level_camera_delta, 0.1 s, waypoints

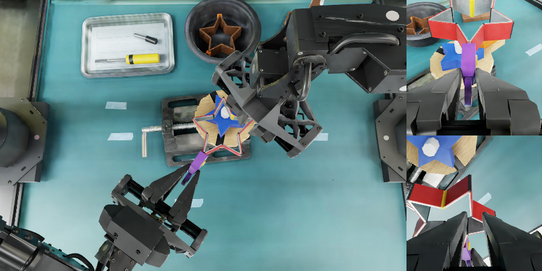R 60 442 120, -12 99 -10, 69 1 -72, 13. L -31 484 51, 54 29 79, 82 2 -57, 13. Camera 674, -2 97 23, 100 2 0

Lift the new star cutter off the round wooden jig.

R497520503499500501499 L500500501500501500487
